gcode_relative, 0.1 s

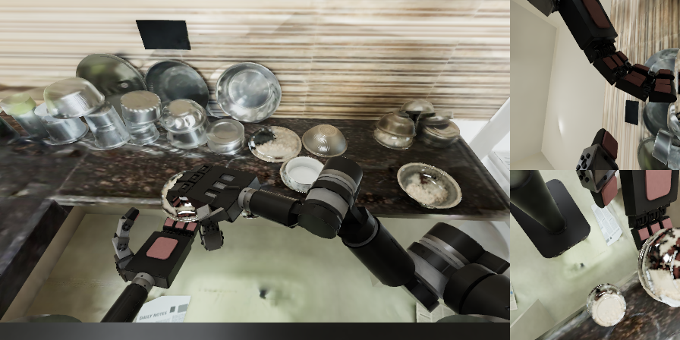R 403 112 131, -39 75 -54, 85 7 -52, 117, tips -35 84 168, 76 208 225, 77 235 198, 69 256 168. L 449 268 168, 74 65 16, -66 75 -3, 117, tips -32 -93 163, 59 -217 210, 56 -243 185, 52 -260 152. Base. Camera 110 1 685, 66 1 -75, 0 -100 -1

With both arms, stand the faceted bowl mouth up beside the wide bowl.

T1 G91 G1 X0.1 Y0.5 Z1.8 A0.0 B0.0 C0.0 S116.8
T2 G91 G1 X-0.2 Y0.3 Z1.7 A0.0 B0.0 C0.0 S116.8
